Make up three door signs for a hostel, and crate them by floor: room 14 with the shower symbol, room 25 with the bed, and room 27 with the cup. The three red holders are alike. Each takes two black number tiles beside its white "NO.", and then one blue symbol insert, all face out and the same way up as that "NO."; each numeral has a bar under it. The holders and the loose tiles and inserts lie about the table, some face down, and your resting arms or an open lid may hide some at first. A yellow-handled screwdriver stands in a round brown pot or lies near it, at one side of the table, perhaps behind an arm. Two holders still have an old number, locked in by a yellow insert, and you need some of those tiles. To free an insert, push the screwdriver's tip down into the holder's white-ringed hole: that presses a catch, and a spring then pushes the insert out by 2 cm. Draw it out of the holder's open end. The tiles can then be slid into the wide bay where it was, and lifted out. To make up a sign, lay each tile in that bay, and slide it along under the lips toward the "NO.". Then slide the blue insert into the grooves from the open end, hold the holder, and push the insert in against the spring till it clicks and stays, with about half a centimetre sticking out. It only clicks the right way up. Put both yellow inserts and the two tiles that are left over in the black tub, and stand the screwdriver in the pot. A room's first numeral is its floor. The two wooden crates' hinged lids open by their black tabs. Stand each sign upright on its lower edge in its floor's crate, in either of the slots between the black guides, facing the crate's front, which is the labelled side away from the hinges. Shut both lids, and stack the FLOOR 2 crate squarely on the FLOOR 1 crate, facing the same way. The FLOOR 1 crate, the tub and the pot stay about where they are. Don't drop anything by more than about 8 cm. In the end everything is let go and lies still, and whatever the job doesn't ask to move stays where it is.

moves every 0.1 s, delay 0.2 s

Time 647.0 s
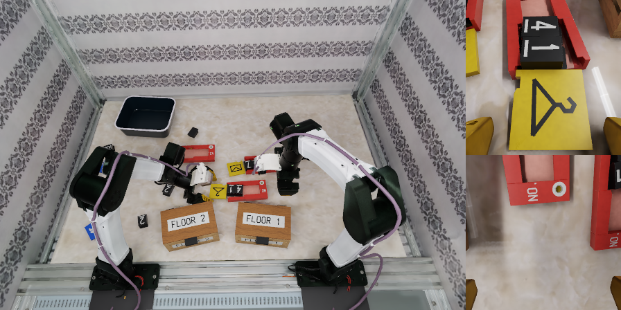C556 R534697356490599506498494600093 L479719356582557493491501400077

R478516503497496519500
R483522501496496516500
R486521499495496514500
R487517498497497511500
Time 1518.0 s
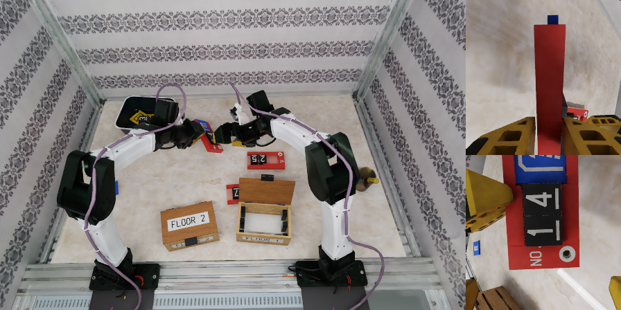C556 R487691387423563509561570538091 L468691397554568550567430523016

hold
hold
hold
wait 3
R500498501
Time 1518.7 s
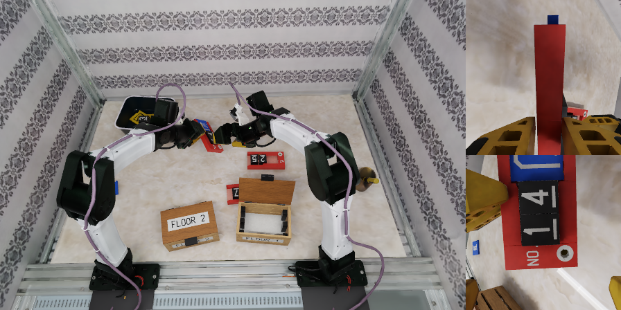C556 R487691386423563508561570538091 L468691397554568550567430523016

R500498501
R493501504502500501500
R485504508504500503500
R481508508504500503500
R481508509504500503500
R484505509504500503500
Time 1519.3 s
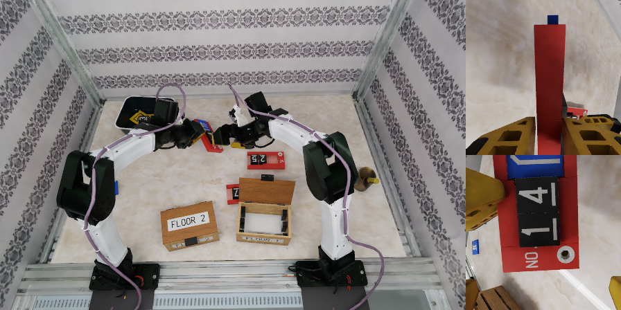C556 R484694386423563507561570537091 L468691397554568550567429523016

R487502510505500503500
R490498511505501503500
R491497510505501502500
R491497508505500502500
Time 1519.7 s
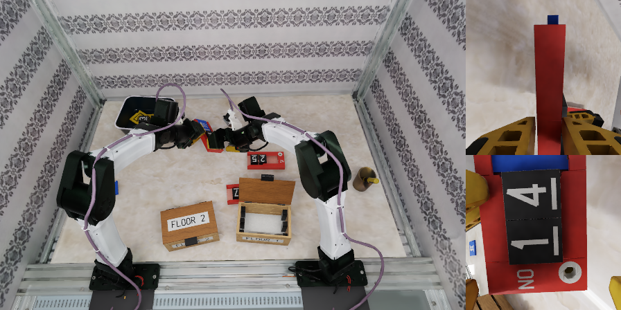C556 R481698386423563505560571537091 L468691397554568550567429523016

R491498508505500502500
R490500507504500502500
R491500507504500502500
R493498508505501502500
